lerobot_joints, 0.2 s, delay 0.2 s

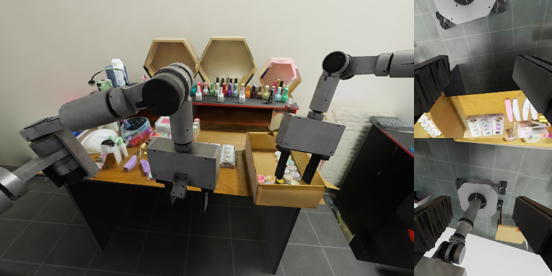R joints 32 51 -30 -64 143 82 35, 520 -237 201, -25 20 -95, 0 -98 -21, 72. L joints -14 88 -32 -77 -89 109 95, 441 47 193, 1 0 -100, 25 97 0, 72. Base. Camera 120 2 580, 84 0 -54, -1 -100 0
{"right_j1.pos": 31.8, "right_j2.pos": 51.2, "right_j3.pos": -29.8, "right_j4.pos": -64.5, "right_j5.pos": 143.4, "right_j6.pos": 82.4, "right_j7.pos": 35.2, "right_grip.pos": 100, "left_j1.pos": -14.4, "left_j2.pos": 88.3, "left_j3.pos": -32.3, "left_j4.pos": -77.4, "left_j5.pos": -89.0, "left_j6.pos": 108.9, "left_j7.pos": 95.5, "left_grip.pos": 100, "forward.pos": 0.0, "left.pos": 0.0, "turn_left.pos": 0.0}

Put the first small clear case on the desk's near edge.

{"right_j1.pos": 31.8, "right_j2.pos": 51.2, "right_j3.pos": -29.8, "right_j4.pos": -64.4, "right_j5.pos": 143.4, "right_j6.pos": 82.4, "right_j7.pos": 35.2, "right_grip.pos": 100, "left_j1.pos": -14.4, "left_j2.pos": 88.3, "left_j3.pos": -32.3, "left_j4.pos": -77.4, "left_j5.pos": -89.0, "left_j6.pos": 108.9, "left_j7.pos": 95.5, "left_grip.pos": 100, "forward.pos": 18.1, "left.pos": -7.7, "turn_left.pos": 0.6}
